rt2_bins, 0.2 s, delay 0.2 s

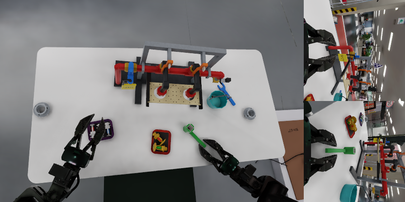R 307 -184 16, 73 63 -26, 65 -76 0, 28. L 420 267 181, 89 -44 -11, -44 -90 0, 29. Camera 306 191 850, 24 -17 -95, -7 -98 16

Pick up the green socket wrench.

0 132 131 126 128 128 128 176 128 128 128 128 128 128 176
